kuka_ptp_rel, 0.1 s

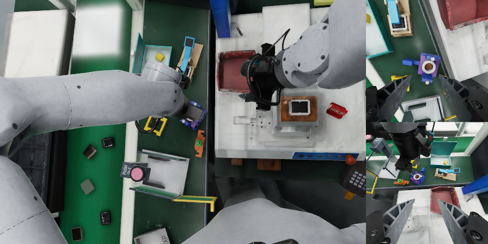R joints 34 -70 -89 -125 97 -24 -5, 308 -97 155, 24 52 -82, 91 -42 0, 48. L joints -7 -75 54 -99 -135 28 25, 316 75 50, -1 0 -100, -67 -74 0, 59. Camera 136 -40 829, 20 15 -97, -31 -93 -21

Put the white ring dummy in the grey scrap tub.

R: GRIP(49.4)
L: PTP_REL {A1 0.99, A2 -1.26, A3 0.40, A4 1.25, A5 5.50, A6 0.85, A7 -3.21}
L: GRIP(58.1)
